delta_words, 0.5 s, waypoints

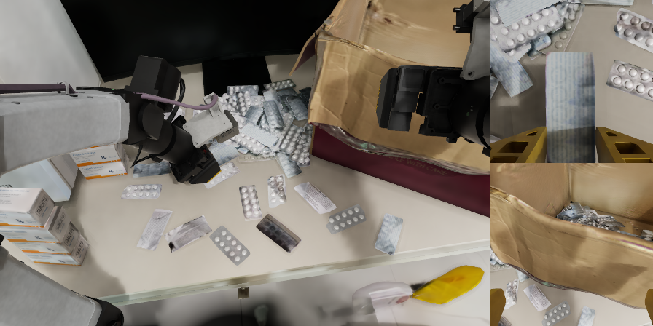R 210 264 300, 10 55 83, 99 1 -12, 94. L -92 493 406, 40 85 34, 50 11 -86, 32. Camera 573, -4 78 63, 100 5 0

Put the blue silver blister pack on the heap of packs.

R right 0 L right 29 down 3 away 104 tipnear 6 ccw 2 tipleft 1 close 6
